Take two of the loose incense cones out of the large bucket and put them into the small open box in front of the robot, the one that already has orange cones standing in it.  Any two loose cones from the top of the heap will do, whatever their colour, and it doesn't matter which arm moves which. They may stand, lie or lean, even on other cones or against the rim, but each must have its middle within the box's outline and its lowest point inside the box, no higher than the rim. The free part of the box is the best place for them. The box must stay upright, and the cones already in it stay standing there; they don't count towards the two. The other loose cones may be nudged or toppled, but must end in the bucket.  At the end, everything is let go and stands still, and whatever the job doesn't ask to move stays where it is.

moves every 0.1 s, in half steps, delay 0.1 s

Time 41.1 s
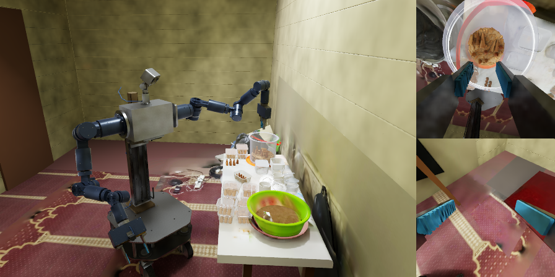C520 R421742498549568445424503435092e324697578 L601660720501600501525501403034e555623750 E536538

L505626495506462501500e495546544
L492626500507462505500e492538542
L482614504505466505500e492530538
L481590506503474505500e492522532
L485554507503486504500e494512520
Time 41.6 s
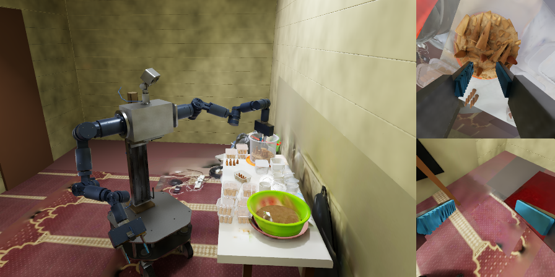C520 R421742498549567445424503435092e324697578 L599689719497600505554506416034e554632758 E536538

L495520503e498504509
hold
hold
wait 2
L500506502
L503516504498498500500
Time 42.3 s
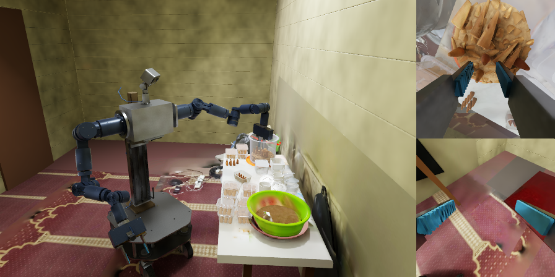C520 R421742498549567445424503435092e324697578 L598693719497600506556507417034e553634760 E536538

L502522502
L500522502
L498514502
L500510500
L500512500
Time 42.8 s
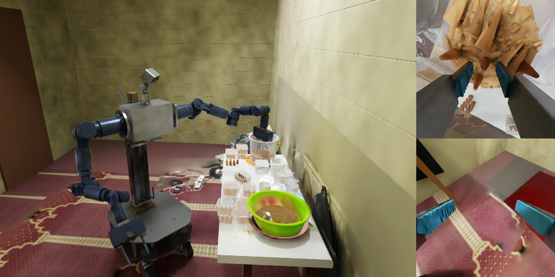C520 R421742498549567445424503435092e324697578 L599697720496600505557506418034e553636761 E536538

L500508500500500500466
L500502500500500500466
L500500500500500500484
L500500500500500500491
L500498500500500500491
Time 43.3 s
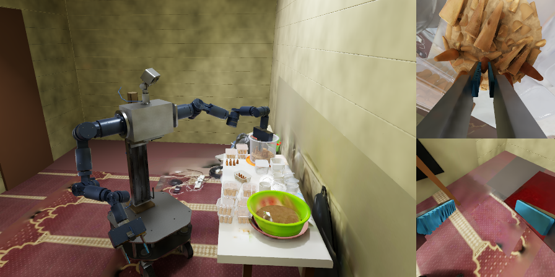C520 R421742498549567445424503435092e324697578 L599699720496600505557506418010e553636761 E536538

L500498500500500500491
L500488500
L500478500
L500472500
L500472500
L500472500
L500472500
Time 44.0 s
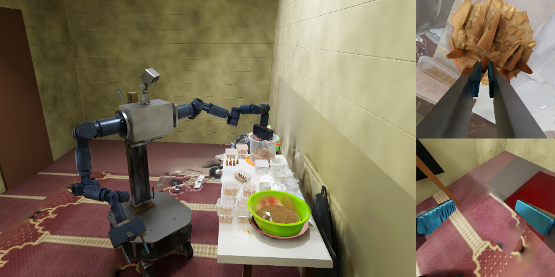C520 R421742498549567445424503435092e324697578 L599692720497600505557506418002e553634761 E536538

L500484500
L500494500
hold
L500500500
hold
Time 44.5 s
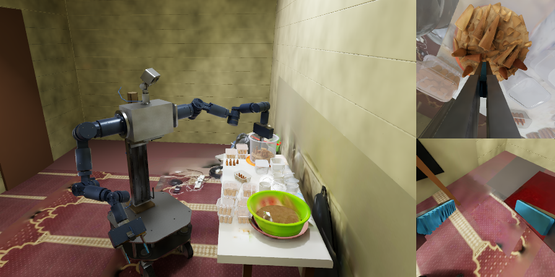C520 R421742498549567445424503435092e324697578 L599690720497600505557506418000e553633760 E536538

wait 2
L499500494496488503534
L499500486491474508534
L498500482489470508522
L500500480489472508500
L500502482487472509500
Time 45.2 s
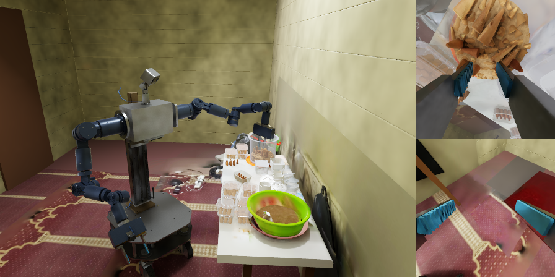C520 R421742498549567445424503435092e324697578 L598691718491600499570505429035e554633759 E536538

L498500482487472507500
L498500490493484504500
L500500492494484501500
L500500488493478504500
L500500490493482504500
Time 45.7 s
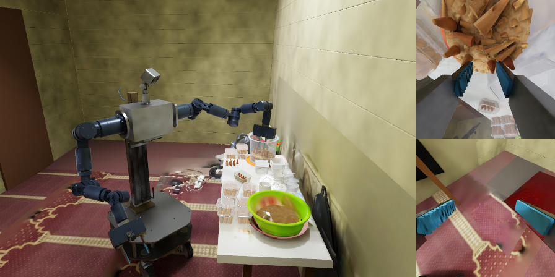C520 R421742498549567445424503435092e324697578 L598691713488598486584503447035e553635760 E536538

L500500492492484502500
L500500492492484502500
L500500492495484503500
L500500492495486503500
L500500492494490501500
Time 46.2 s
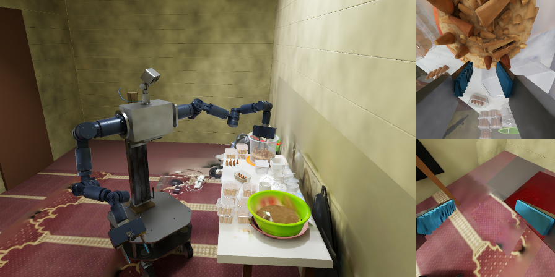C520 R421742498549567445424503435092e324697578 L598691711488597479591502459035e552637762 E536538

L499500494496490501500
L499500496496490501500
L499500496496490501500
L501500496496490501500
L501500494496492501500
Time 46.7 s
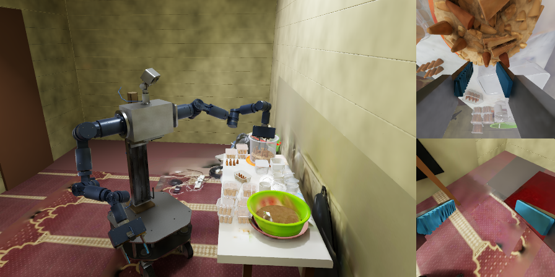C520 R421742498549567445424503435092e324697578 L598692709490596474595501468035e551639764 E536538

L499500496498494500500
L500500498498494498500
L500500498496492499500
L499500496496492501500
L501500496496492501500
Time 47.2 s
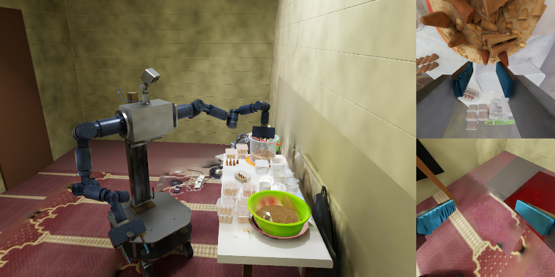C520 R421742498549567445424503435092e324697578 L598692708492595470597500474035e550640767 E536538

L501500496496490501500
L499500496496490501500
L499500496496492501500
hold
hold
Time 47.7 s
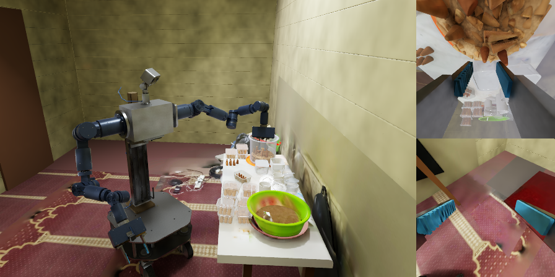C520 R421742498549567445424503435092e324697578 L598692707494594467598500481035e549642768 E536538

hold
hold
L500508502
L500518502502500498500
L500522502
L500522502
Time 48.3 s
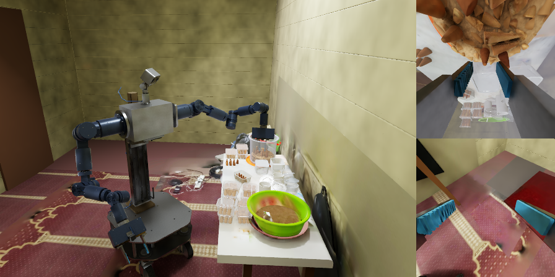C520 R421742498549567445424503435092e324697578 L598695707495594467598499481035e548643769 E536538

L500516500
L500512500
L500512500
L500508500500502500466
L500502500500502500466
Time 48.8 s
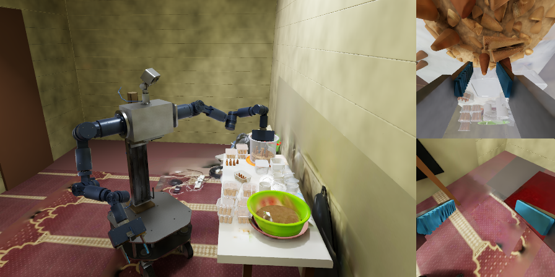C520 R421742498549567445424503435092e324697578 L598698707494594467598499481018e548645769 E536538

L500500500500500500483
L500500500500500500491
L500498500500500500491
L500498500500500500491
L500488500
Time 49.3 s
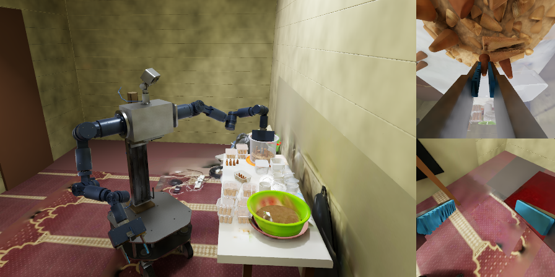C520 R421742498549567445424503435092e324697578 L598698707495594467598499481011e548645769 E536538

L500478500
L500472500
L500472500
L500472500
L500472500
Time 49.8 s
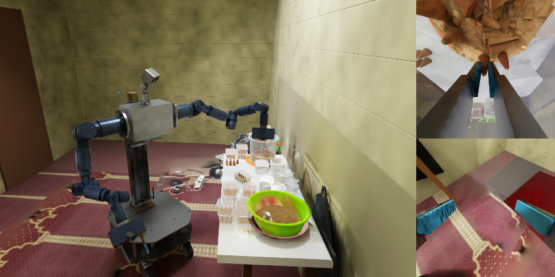C520 R421742498549567445424503435092e324697578 L598693707494594467598499481011e549642769 E536538

L500484500
L502494500
hold
hold
hold
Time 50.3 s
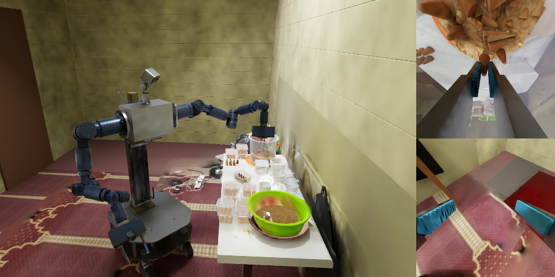C520 R421742498549567445424503435092e324697578 L599690707495594467598499481011e550640767 E536538

hold
L500490498e501498496
L496466493500506500491e507492482
L493436485502514498491e516482466
L490406482501518496491e521470451
L486382482503522493491e521456443
L483370487504522491491e520444439
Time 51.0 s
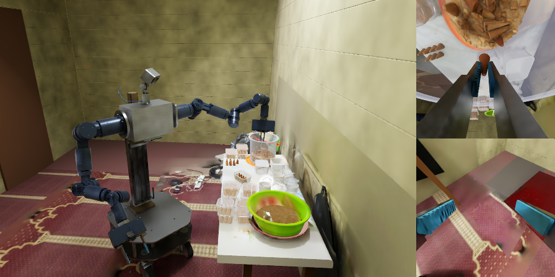C520 R421742498549568445424503435092e324697578 L596672705493595470595498469011e552635759 E536538

L479366496506522489491e515436442
L476376505506520491491e510434451
L479400508505514493491e505442464
L487436505503508493491e502464479
L494474501e500486492
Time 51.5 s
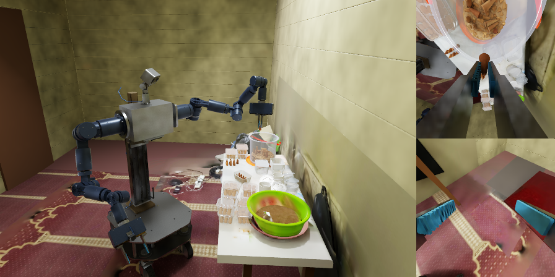C520 R421742498549568445424503435092e324697578 L591645706496597475589492455011e555622748 E536538

L498494500
hold
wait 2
L502506487500502500491e501500496
L499526455502510500491e502502481
L495552413504518501491e503508465
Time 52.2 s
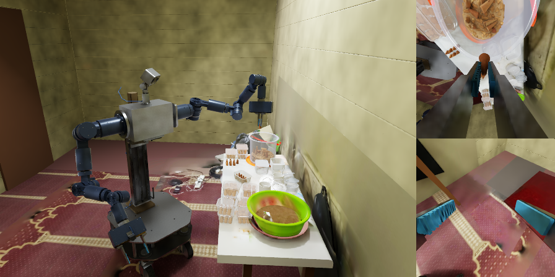C520 R421742498549568445424503435092e324697578 L591647702496597476587492452011e555621745 E536538

L484578381506526501491e502510449
L469600359508532500491e500516439
L453620350507534503491e498520429
L436632354505534503491e493524428
L422638369505534503491e490526429
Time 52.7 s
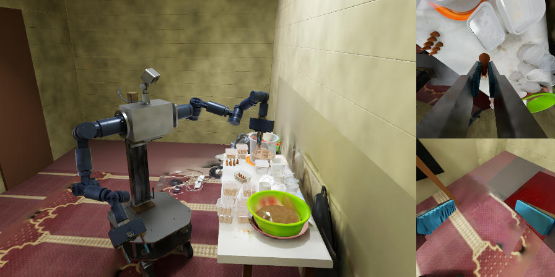C520 R421742498549567445424503435092e324697578 L582674666489598484571496429011e555626731 E536538

L418632388505532503491e486524433
L423614414504526501491e486522442
L437586439502520502491e487518458
L460552465500512502491e491510475
L485518487e496504491
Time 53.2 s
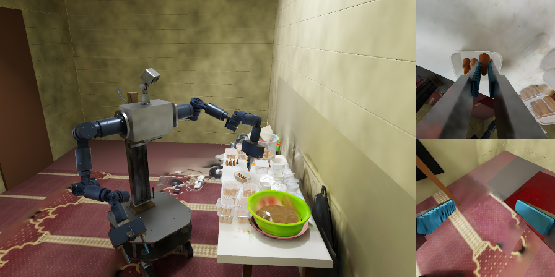C520 R421742498549567445424503435092e324697578 L565700645484598489554500416010e552631718 E536538

L498502498
hold
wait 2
L495510497
L491520496500504500491
L495524497
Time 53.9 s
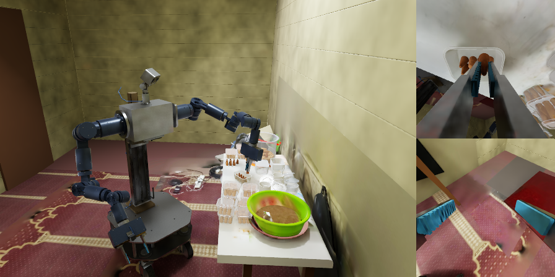C520 R421742498549567445424503435092e324697578 L563703644484598490553500415010e552633716 E536538

L500524498e490542492
L500524500e488546492
L496528501
L498526500
L500526500
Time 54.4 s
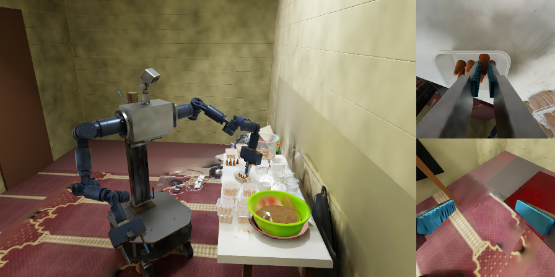C520 R421742498549567445424503435092e324697578 L563710644484598490552500415010e550640716 E536538

L500520500
L500514500
L500508500e495516497
L500504500e495514497
L500502500500500500514
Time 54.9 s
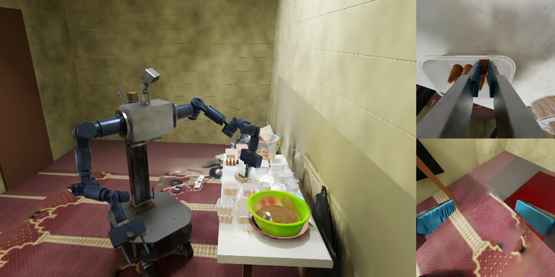C520 R421742498549567445424503435092e324697578 L563713644484598490553500415010e550643715 E536538

L500500500500500500510
L500500500500500500505
hold
hold
hold
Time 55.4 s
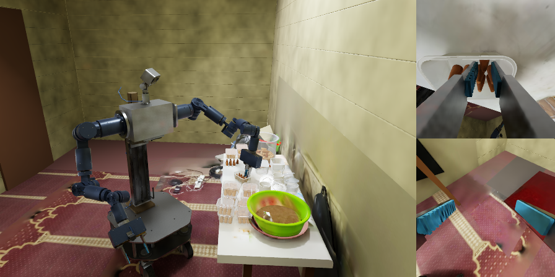C520 R421742498549567445424503435092e324697578 L563714644484598490553500415020e549643715 E536538

hold
L500488500
L500476500
L500472500
L500472500
L500472500
L500472500
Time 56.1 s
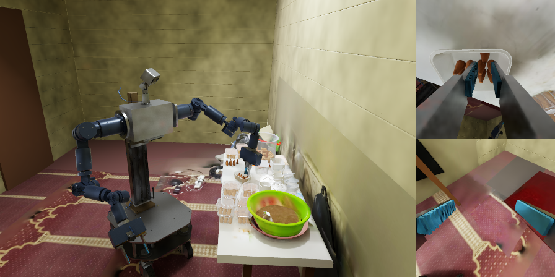C520 R421742498549567445424503435092e324697578 L563708644484598490552500415020e550641715 E536538

L502472500500498500515
L502472500500500500515e496498493
L500484500e496504493
L498496498
hold
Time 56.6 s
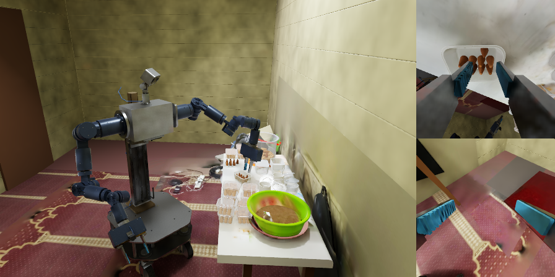C520 R421742498549567445424503435092e324697578 L563702644484598490552500415035e550639716 E536538

hold
L515484515e506492511
L552440553497504496500e518472539
L588384600494508491500e530448578
L606342646491510488500e533428610
L601318677488512484500e525420630
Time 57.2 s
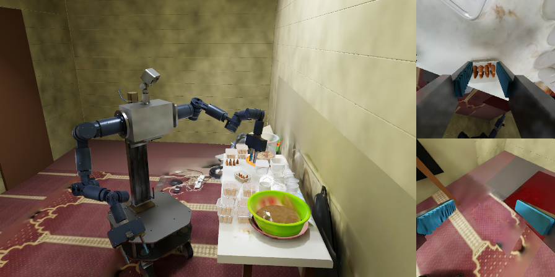C520 R420742498549567445424503436092e323697578 L578682663488599487546494411035e554631728 E536538

L577316692486514482500e510422635
L549336684488514482500e496432626
L524374654493510485500e488448601
L508424596496506491500e488470562
L501470536e495488526
